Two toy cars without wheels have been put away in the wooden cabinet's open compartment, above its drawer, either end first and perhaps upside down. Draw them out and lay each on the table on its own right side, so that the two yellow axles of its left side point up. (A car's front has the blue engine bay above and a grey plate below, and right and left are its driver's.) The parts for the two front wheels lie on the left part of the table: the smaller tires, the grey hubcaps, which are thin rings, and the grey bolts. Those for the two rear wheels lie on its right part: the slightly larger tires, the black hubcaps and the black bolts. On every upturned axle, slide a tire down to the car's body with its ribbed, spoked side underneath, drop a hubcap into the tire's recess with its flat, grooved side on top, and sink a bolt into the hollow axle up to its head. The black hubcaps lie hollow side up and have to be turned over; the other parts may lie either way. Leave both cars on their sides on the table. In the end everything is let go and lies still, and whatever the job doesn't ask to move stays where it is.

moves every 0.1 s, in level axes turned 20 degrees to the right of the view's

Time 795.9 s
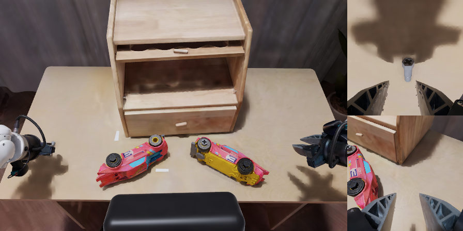C586 R593713275441571539557501582032e650614192 L403747224488587547403500476035e425657123

L494514501
L494516501
L496516500
L498515500
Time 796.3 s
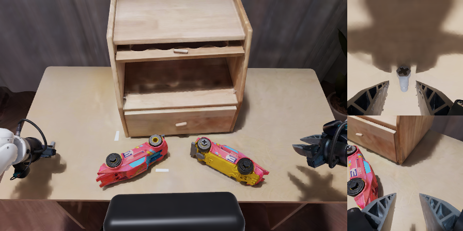C586 R593713275441571539557501582032e650614192 L401753224488587547403500476035e426660125

L499513500
L499512500
L499509500
L499506499
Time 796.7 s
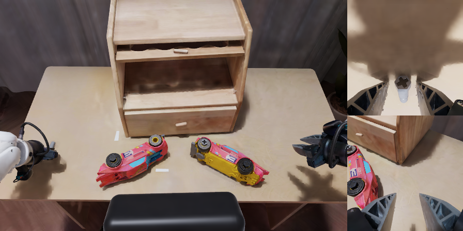C586 R593713275441571539557501582032e650614192 L401757224488587547403500476035e426662126

L499503500
hold
hold
hold
hold
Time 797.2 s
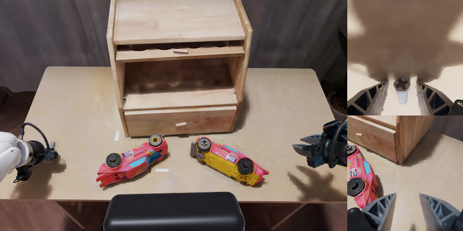C586 R593713275441571539557501582032e650614192 L401757224488588547403500476035e426663126

L500500500500500500465
L500500500500500500465
L500500500500500500479
L500500500500500500481
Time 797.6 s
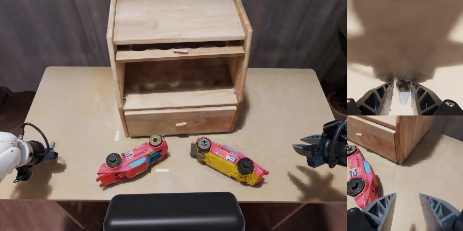C586 R593713275441571539557501582032e650614192 L401757224488587547403500476020e426662126

L500500500500500500481
L500500500500500500481
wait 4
L500491500
L501482500
L512473504500492495490
L525470507499485489490
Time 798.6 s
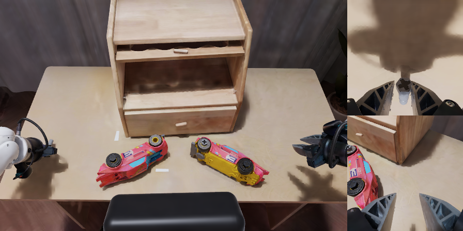C586 R593713275441571539557501582032e650614192 L404751224489589545406505467020e426660125

L540470512497479484490
L546472514496474481490
L554473517497472478490
L554474517497471478490
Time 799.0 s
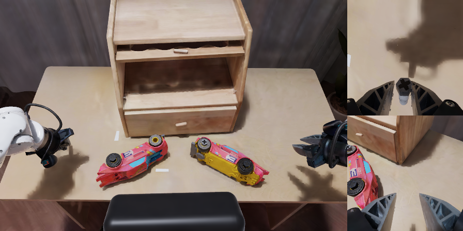C586 R593713275441571539557501582032e650614192 L423740229500593536432526432020e426662128

L554474516496471479490
L555474516496472478490
L554474515496471478490
L552475515496471478490e506519515
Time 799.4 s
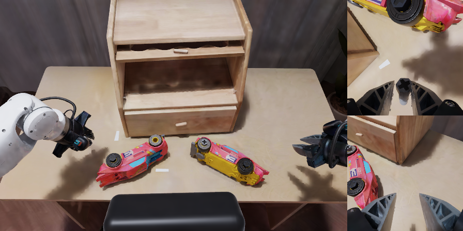C586 R593713275441571539557501582032e650614192 L442732234512594533473535410020e426666134

L554475515497471478490e507519515
L554475515497470478490
L554475514496471478490
L554475513496471477490
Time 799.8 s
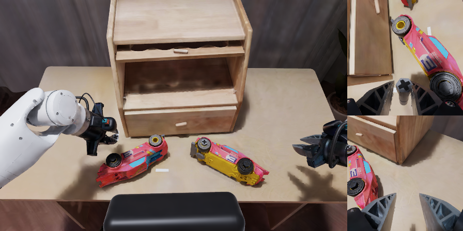C586 R593713275441571539557501582032e650614192 L467721240528588537534527410020e431676140

L550479513496471478490
L548483512496471478490
L537493509497475481490
L524502505497479484490
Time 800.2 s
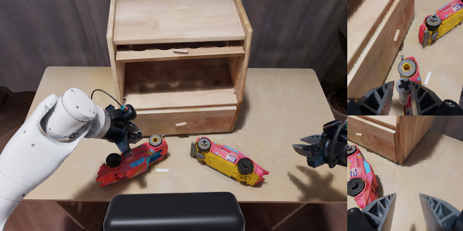C586 R593713275441571539557501582032e650614192 L484716245538580546570508429020e437685143

L512502502498489491490
L501509499497491496490e479469495
L499517496497493497490e491486494
L500511497499497499490
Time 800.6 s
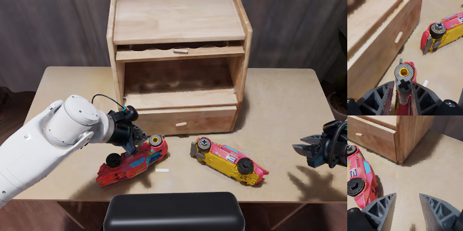C586 R593713275441571539557501582032e650614192 L486720245538579548578501437020e432678142

L500503498
hold
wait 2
L502499502
L504500505
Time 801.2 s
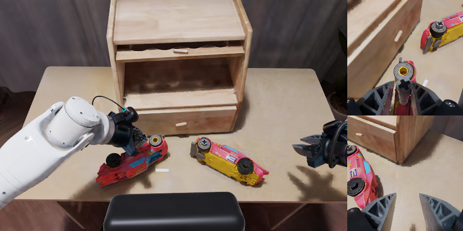C586 R593713275441571539557501582032e650614192 L486720245538579548578501438020e432678142

L504500505
L503501505e497493507
L503501506e496491508
L501502503
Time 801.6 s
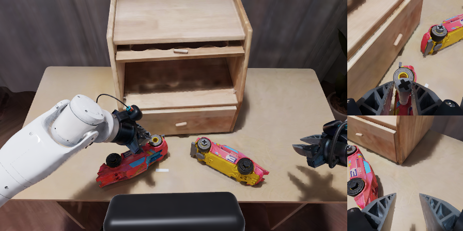C586 R593713275441571539557501582032e650614192 L488720247538579549578501437020e431677145

L502502503
L504501506
L504501505e497493508
L503501505e496491507
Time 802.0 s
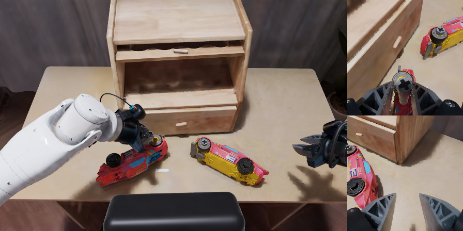C586 R593713275441571539557501582032e650614192 L489720249538579549578501437020e431676147

L502502505
L503502504
L503501504
L503501506e498492508
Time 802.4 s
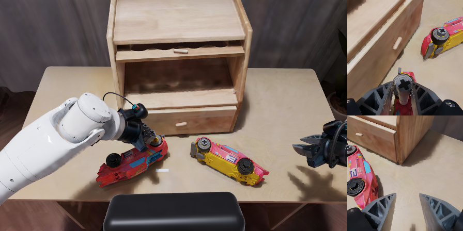C586 R593713275441571539557501582032e650614192 L491721251538579549578501437020e431675149

L503500505e496489508
L502502504
L503502505
L503501505
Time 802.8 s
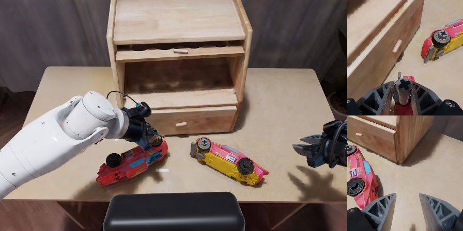C586 R593713275441571539557501582032e650614192 L492721253538579548578501437020e431673152

L502501505e498492507
L503501505e497490509
L501501504
L502503503
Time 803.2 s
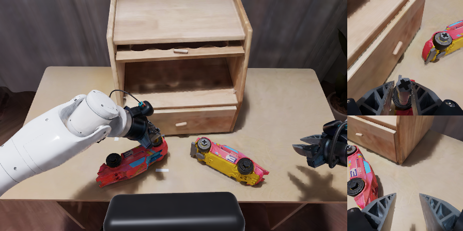C586 R593713275441571539557501582032e650614192 L493722254538579548578501437020e430671154

L504503505
L503505504e499493506
L501505502e497490505
L498506500
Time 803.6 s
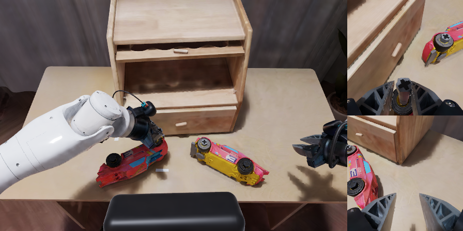C586 R593713275441571539557501582032e650614192 L494723255538579549578501437020e430669156

L499506500
L499505501
L500504501e498493504
L501504501e498491505
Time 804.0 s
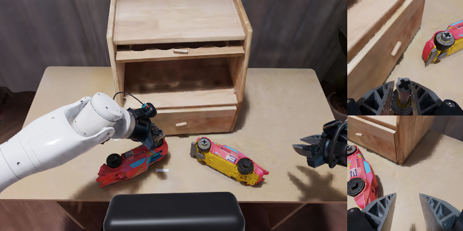C586 R593713275441571539557501582032e650614192 L494725256538579549578501437020e429668156

L500503501
L498503499504500496490
L498501498509501492490
L495504494511500491490
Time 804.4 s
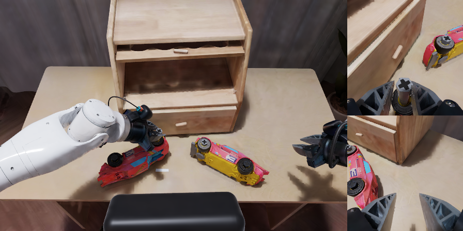C586 R593713275441571539557501582032e650614192 L494725256544570556578501437020e428667152

L496503493512500490490
L496505493511500491490
L496505494510500492490
L497505495506500494490
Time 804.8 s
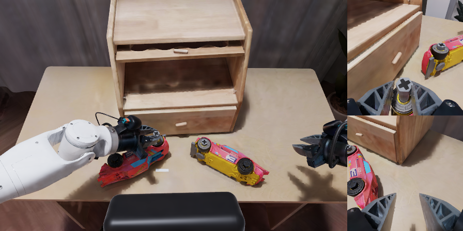C586 R593713275441571539557501582032e650614192 L493726254553554566578501437020e427668143

L497508497502500498490
L498509499
L499508500
L500507500
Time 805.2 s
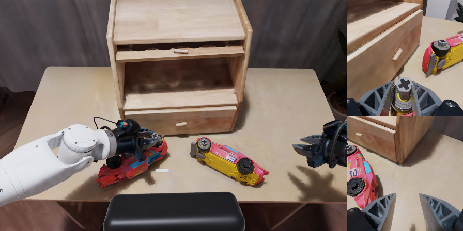C586 R593713275441571539557501582032e650614192 L492728254553553566578501437020e427668142

L501507500
L501507500
L500506500
L500507500
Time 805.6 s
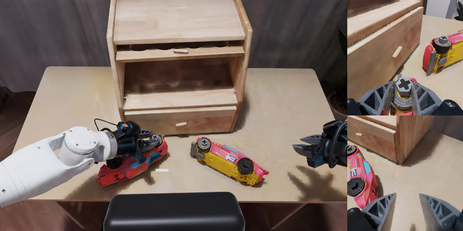C586 R593713275441571539557501582032e650614192 L492731254553553566578501437020e428669143

L501505500
L501502500
hold
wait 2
L500501499500500500514
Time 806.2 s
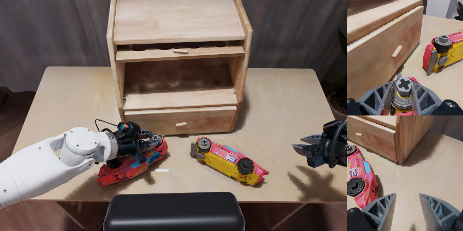C586 R593713275441571539557501582032e650614192 L492731254553553566578501437021e428670143

L500501499500500500513
L500501499500500500510
hold
hold
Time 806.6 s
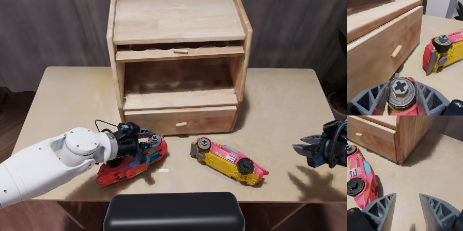C586 R593713275441571539557501582032e650614192 L492732254553553566578501437031e428669142

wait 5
L500490500
L500480500
L494465495
L489455489
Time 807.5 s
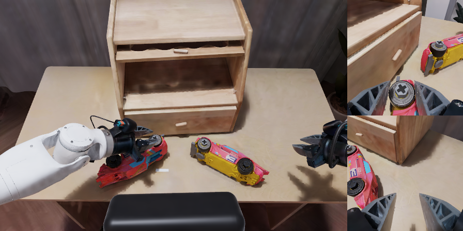C586 R593713275441571539557501582032e650614192 L490724251553554566578500437031e426665139

L484458482
L483462478
L485473482
L490479488
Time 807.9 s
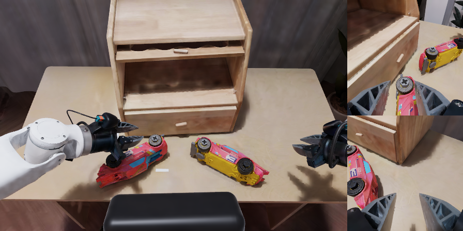C586 R593713275441571539557501582032e650614192 L484712243553554566578500437031e424656129

L496488494
L499493500
L502495502
L501496502
L501496502
L501496502
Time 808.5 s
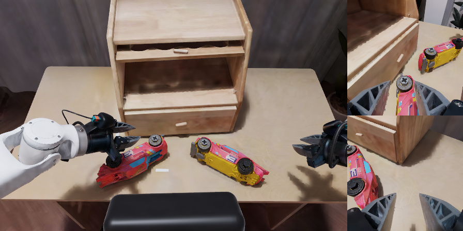C586 R593713275441571539557501582032e650614192 L482710242553554566578501437031e424654127

L501497501
L501498501
hold
hold
